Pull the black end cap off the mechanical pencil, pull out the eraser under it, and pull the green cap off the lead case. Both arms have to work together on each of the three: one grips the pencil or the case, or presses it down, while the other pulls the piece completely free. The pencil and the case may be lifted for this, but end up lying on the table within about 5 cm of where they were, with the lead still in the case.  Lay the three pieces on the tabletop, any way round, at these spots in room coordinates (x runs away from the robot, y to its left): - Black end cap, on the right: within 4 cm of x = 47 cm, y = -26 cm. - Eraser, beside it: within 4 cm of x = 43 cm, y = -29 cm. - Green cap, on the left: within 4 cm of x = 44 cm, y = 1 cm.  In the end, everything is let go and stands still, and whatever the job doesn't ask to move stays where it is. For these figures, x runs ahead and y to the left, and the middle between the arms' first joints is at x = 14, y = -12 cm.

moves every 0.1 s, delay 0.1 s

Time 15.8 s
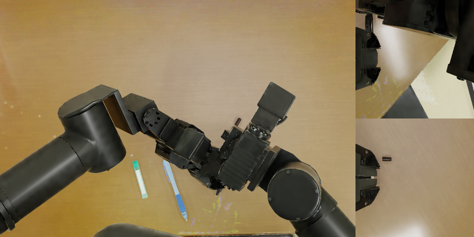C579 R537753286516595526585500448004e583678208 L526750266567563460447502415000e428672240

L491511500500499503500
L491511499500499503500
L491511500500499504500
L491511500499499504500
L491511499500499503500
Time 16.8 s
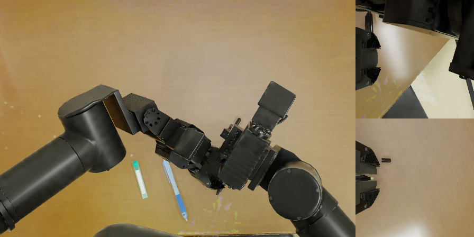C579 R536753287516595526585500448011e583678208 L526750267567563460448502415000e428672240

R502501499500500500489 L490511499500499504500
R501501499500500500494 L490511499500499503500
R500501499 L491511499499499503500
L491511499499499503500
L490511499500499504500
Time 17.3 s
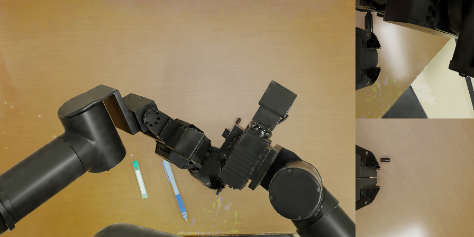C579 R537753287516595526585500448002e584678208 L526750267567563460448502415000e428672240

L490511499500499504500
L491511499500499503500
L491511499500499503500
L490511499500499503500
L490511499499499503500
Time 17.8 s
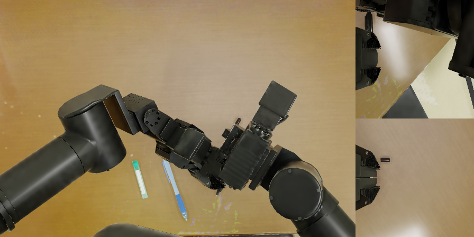C579 R537753287516595527585501448002e584678208 L526750267567563461448502415000e428672240

L491511499499499503500
L491511499500499504500
L491511499500499504500
R501501500 L491511499500499503500
R502501502 L490511499500499503500
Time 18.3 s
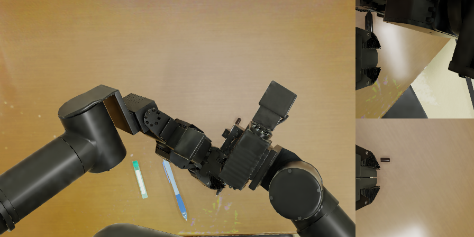C579 R537753287516595527585501448002e584678208 L526750267567563461448502415000e428672240

R504501504 L490511499500499503500
R505501506 L491511499499499503500
R504501505 L491511499499499503500
R502496503 L490511499500499504500
R502490504 L490511499500499504500
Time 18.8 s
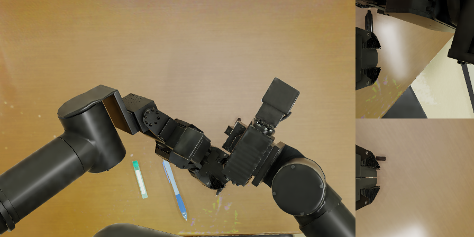C579 R538753288516595526585500448002e584677209 L526750267567563460448502415000e428672239

R502491504 L491511499500499503500
R501496504 L491511499500499503500
R500499502 L490511499500499503500
L490511499500499503500
L491511499500499504500
L491511499499499504500
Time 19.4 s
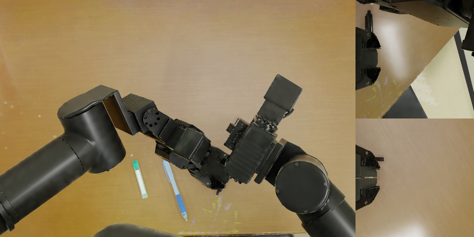C579 R539751289516595526585501448002e585677209 L526750267567563461448502415000e428672239

L491511499499499503500
L490511499500499503500
L490511499500500503500
L491511499500500504500
L491511499500499504500
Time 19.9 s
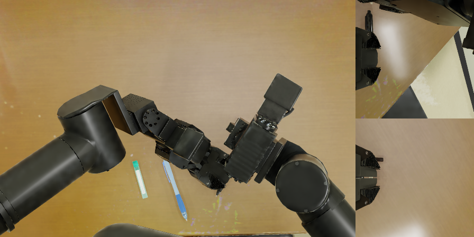C579 R539751290516595526585501448002e585677210 L526750267567563461448502415000e428672239

L491511499500499504500
L490511499500499503500
L490511499500499503500
R501495499500492500499 L493505497500499503500
R503491499500484500499 L495498496499499503500
R507490501500481500499 L496485496499494503500
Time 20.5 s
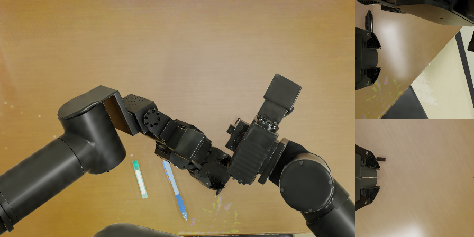C579 R539750289513595527589500455002e587676210 L526750266566564461448501414000e426672238

R507491500500481500499 L498472498500488502500
R508494499501482499499 L486474502501486500514
R507497498501483500499 L471484504501486500508
R505499498500488500499 L471493505500489501506
R506502499500488500499 L472493504500490501505
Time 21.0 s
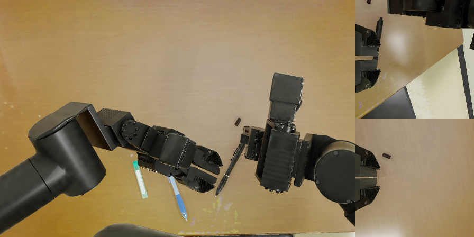C579 R543748288505595530599500484002e600670215 L519741267571566475466501406006e412670229

R504505498500485500499 L468493506500487501505
R506505498500488499499 L471497505500489501500
R504506498500488500499 L471497504500489501509
R503508498500485500499 L467496506500487501508
R504507499500488499499 L470498505500490501506
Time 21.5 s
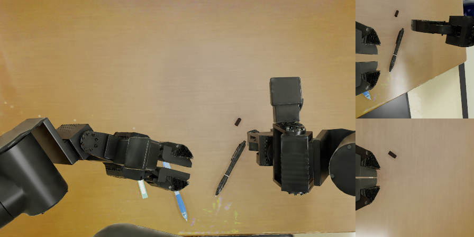C579 R545750288496595530599501511002e606665219 L502738270574567492488501401015e400664219

R502506499500489499499 L474499504500491501509
R501507499500489499499 L475498504500490501507
R502507499500490499499 L475499504499491501505
R501505499500492500499 L480499503499493501500
R501503499500496500499 L489499502500496501500
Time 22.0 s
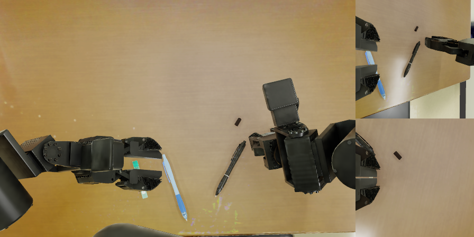C579 R545753288492595529596500527002e608662222 L492737272574567502502500400023e392659213

L491499501500496501507
L490499502500494500507
L488500502500494501506
L490500501500496501500
L492500501500496500500
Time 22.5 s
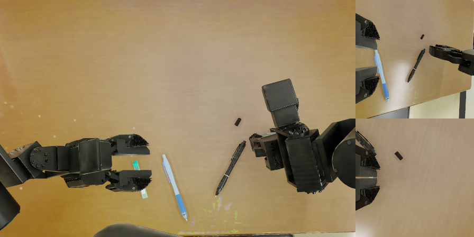C579 R545753288491595529596500529002e609662223 L487736273573568508511500401029e389656210

L492500501500496500500
L492499501500496501500
L493499501500497501500
L496500500
L498501500
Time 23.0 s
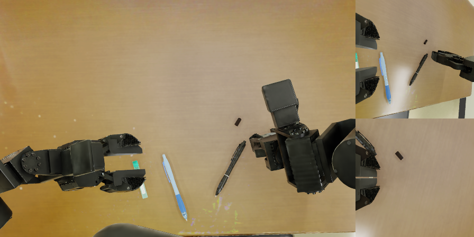C579 R545753288491595529596500529002e609662223 L484736274572568512516500401030e388654208

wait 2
R500500500500500500514
R500499500500500500514
R498492499500499500511 L498502501500492502500
R496485498501498500505 L498503501499485504500
R489479497506492502500 L500503497498483504500
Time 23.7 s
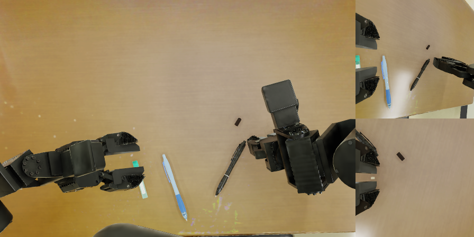C579 R545752287491595529595500530014e610661223 L483737275569570518525501403030e388654206

R483478493510487504500 L501502498498483504500
R476482485510484505500 L501503498497483504500
R472486481509483506500 L501502499497482504500
R471490481509483506495 L500502499497482503500
R472492481508483506495 L501502498497483503500
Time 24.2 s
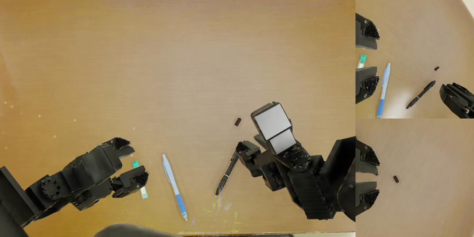C579 R536743284475588541585499552014e616655219 L482739275553577536555501416030e393658198

R471494479506483507495 L500503499497483503500
R472494480506483507500 L502502499496482503500
R472496480505483506500 L500503499496482503500
R472497480505483506500 L502502500496482502500
R472498482505482507493 L500503500495482502500
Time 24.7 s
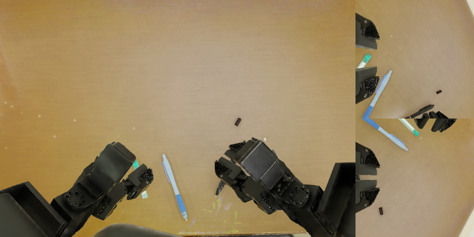C579 R522740275452578541565500576008e620651217 L480741275534582545579501438030e407668189

R473500482503482506493 L501502500495482501500
R475502483503483505500e496505500 L500502501496482501500
R474501485503483506500e494507500 L500503500495482501500
R474504483501482506500 L500504499494482501500
R475506484501482505500 L500504499495482501500
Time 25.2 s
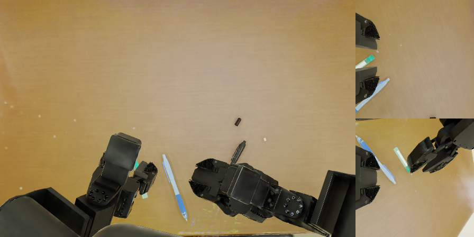C579 R508739266432569526536500593000e618653218 L479743275516587546594501467030e428675182

R476508487501483504500 L500504499495482501500e536504496
R480509488501485503500 L500504499495485500500e528502500
R486506493501489503500 L500503501497489499500
R489506494500491502500 L499501502498491500500
R490507495500492501500 L500502500497492500500e510501503
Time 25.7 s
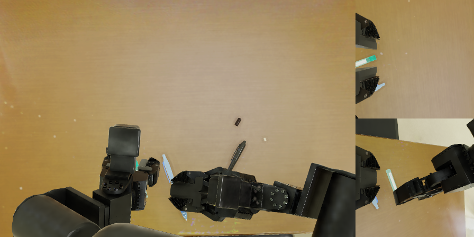C579 R498743259423564507509500600000e614657222 L479744275503591542600500493030e445677180

R491506496500493501500 L500502500497493499500e503502505
R493505497500494501500 L499501502499494499500
R494504498500495501500 L499501503499495500500
R494503498500496501500 L501501501499496500500
R496502499 Le492502505
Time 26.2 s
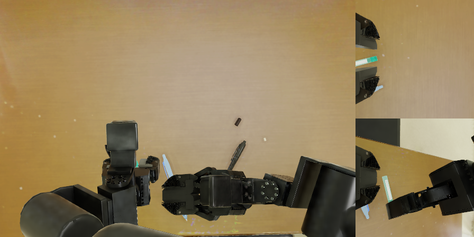C579 R494745257422562497497501600000e610660225 L478745275498592539600500504030e449677181

R498501500 L500501501497491499500e496503507
L499503501495485499500
L501504503495482498500
L500504502495482499500
L502502502497490499500
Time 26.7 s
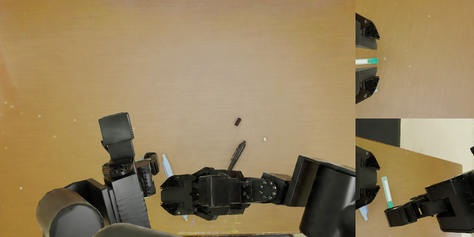C579 R493746256422562497496501600000e609660226 L477747275491595531596501527030e449678183

L504500502e496501504
L502499502e495501502
hold
L502499501
hold
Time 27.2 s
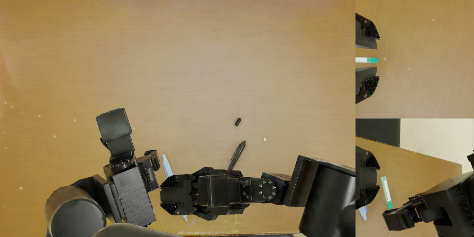C579 R493746256422562497496501600000e609661226 L477747275490595529595500532030e449678185

hold
hold
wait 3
R491501499 L501503500
R482502499 L502505500
R477502498 L502506500500501500494e482502506
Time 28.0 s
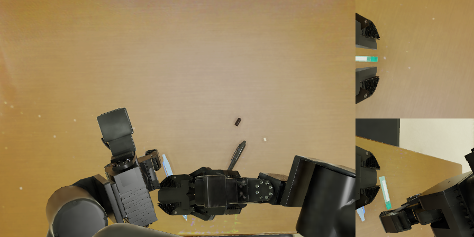C579 R491746256422562497496500600000e608662226 L478747275490595529595500532030e448679185

R478504499 L502506500500501500494e477502508
R481508499 L500506500500502500492
R486511499 L502505500500501500495
R492510500 L501503500
R497507500 L502504500e482500507
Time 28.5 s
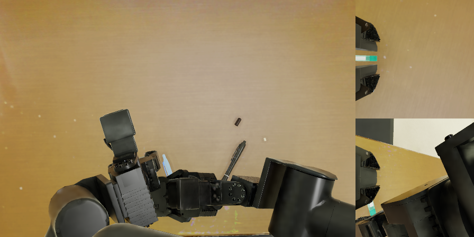C579 R481749255422562496496501600000e601667227 L478750275490595529595500531023e442679188

R500507501 L502505500501501499500e478500509
R503508500 L500506500
R504507500 L501504499
R505507500 L500504500
R506509499 L500502500e488500508
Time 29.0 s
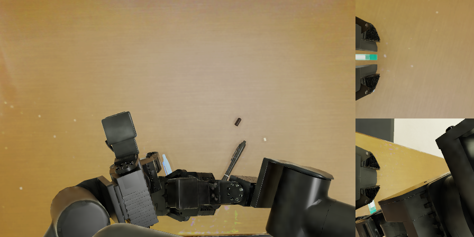C579 R481751256421561497496500600000e599668227 L479752275491595530595499530022e437679190

R508511499 Le487500509
R510513498
R510512498
R510512498500501497500
R510512498500501497500
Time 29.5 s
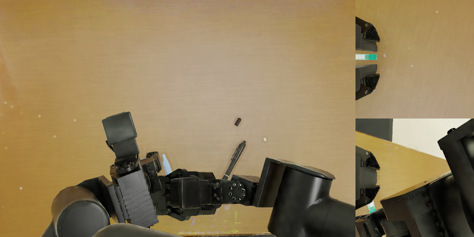C579 R480751256420559497495499600000e599668227 L479753275491595530595499530022e434679192

R510512498499501496500
R510512498499501496500
R510512498499501496500
R510512498499501496500
R510512498499501496500
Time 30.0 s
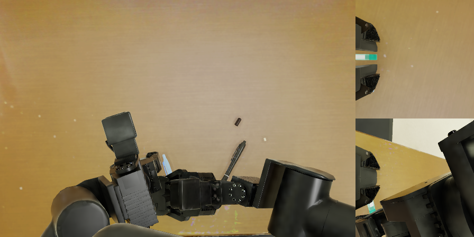C579 R480751256420560497496499600000e599668227 L479753275491595530595499530022e433679192

R510512498499501497500 L500500500500500500477
R510512498499501497500 L500500500500500500477
R510512498499501496500 L500500500500500500485
R510512498499500496500 L501500500500501500491
R510512498499500496500 L501500500500501500491
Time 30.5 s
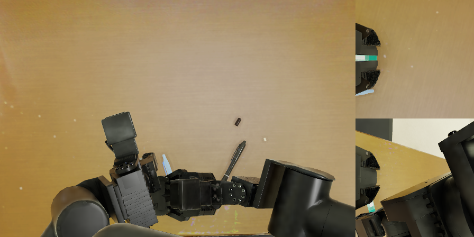C579 R480751256420559497496499600000e599668227 L479753275491595530595500530009e433679192

R510512498499501497500 L500500500500500500491
R510512498499501497500 L500500503
R510512498499501496500 L499500505
R510512498499501496500 L498500508
R510512498499501496500 L497500509
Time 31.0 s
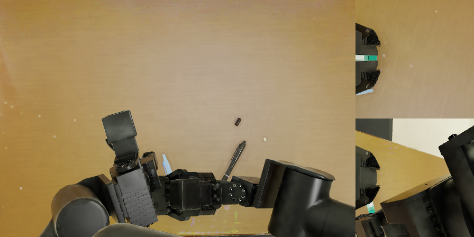C579 R480751256420559498496499600000e599668227 L479753276491595530596500529009e433679193

R510512497499500496500 L496500509e492501512
R510512497499500496500 L497496507e491500511
R510512497499501497500 L497491506
R510512497499501497500 L500493504
R510512497499501496500 L500497502
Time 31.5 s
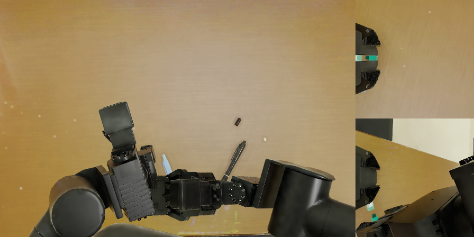C579 R480751256419559498496498600000e599668227 L478751279491595530596499530009e431679196

R510512497498500496500 L499499501
R510512497498500496500 L499499501
R510512498499501497500 L499499501
R510512497499501497500 L499499501
R510512497499501496500
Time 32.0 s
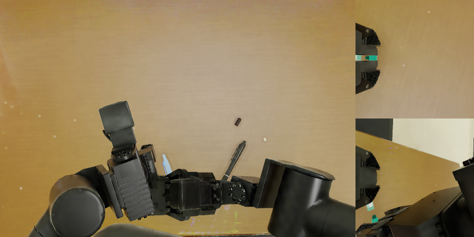C579 R480751256420559498496498600000e599668227 L478751279491595530596499530009e431679196

R510512497499501496500
R510512497499500496500
R510512497499500497500
R510512497498501497500
R510512497498501496500
